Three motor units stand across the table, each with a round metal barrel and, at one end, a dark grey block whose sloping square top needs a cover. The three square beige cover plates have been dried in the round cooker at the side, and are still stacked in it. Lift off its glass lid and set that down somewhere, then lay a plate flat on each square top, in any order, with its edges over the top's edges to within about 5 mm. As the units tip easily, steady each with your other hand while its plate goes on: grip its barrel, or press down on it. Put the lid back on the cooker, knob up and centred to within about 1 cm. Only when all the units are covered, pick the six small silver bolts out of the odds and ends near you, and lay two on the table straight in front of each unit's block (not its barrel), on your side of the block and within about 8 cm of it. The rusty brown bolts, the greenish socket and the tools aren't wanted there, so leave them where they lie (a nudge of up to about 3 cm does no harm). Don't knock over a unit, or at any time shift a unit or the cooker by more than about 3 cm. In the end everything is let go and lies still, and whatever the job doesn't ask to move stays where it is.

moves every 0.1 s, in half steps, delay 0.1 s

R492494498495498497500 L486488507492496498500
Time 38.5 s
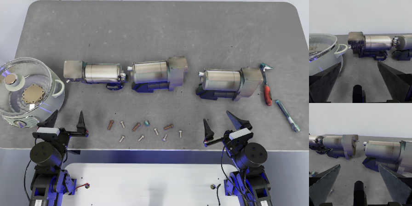C569 R555678309466523591594508533088 L425678313506523597600501494088

R486490496487494493500 L474476514485492496500
R483480495483492487500 L463450521481488495500
R479478494479490484500 L460440525479488494500
R477478492478490482500 L456444526473486493500
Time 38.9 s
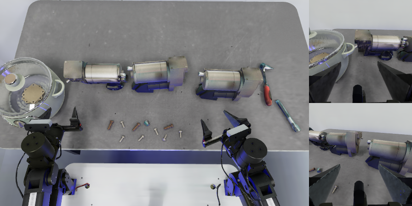C569 R551675308463533587593507537088 L418674315499536593600498502088

R477480492476490481500 L456452524471488492500
R479482492476490481500 L455456523471486492500
R479482492476490481500 L455456521469486492500
R479482492476488481500 L455458521469486492476
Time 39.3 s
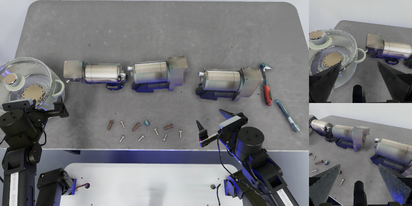C569 R546670306461550577590503544088 L409665320491553584599494514088

R480482490476488481500 L453460521469486494476
R478482490476488481500 L449466522467486493487
R478482490474490481500 L446468523467484493500
R480482490474490481500 L442476522467484493500
